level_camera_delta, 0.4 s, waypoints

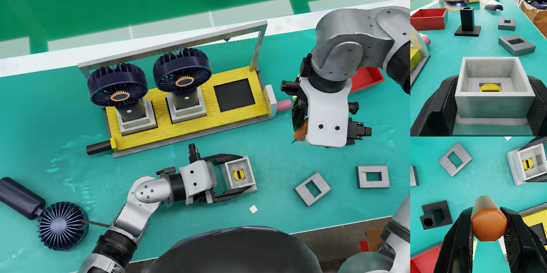R 154 570 161, -5 94 -34, -100 -1 10, 22. L 66 692 109, 96 17 24, 24 0 -97, 49. Camera 731, 0 97 25, 100 0 0

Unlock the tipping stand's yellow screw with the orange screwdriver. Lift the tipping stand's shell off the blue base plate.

R570505520500574498478 L500500500501499501459
